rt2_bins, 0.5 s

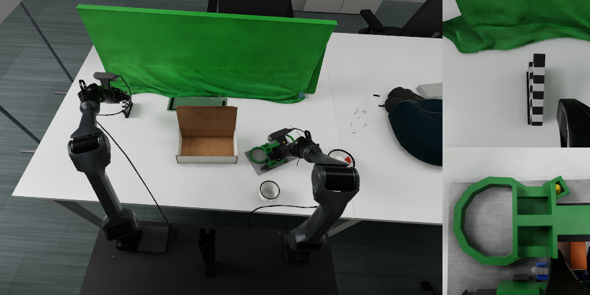R 374 -246 35, 38 22 -90, 48 -88 0, 26. L 545 460 143, 65 0 -76, 0 -100 0, 0. Camera -167 -20 934, 52 2 -85, 7 -100 2

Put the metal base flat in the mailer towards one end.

0 128 128 128 128 128 128 189 131 137 129 130 125 130 255
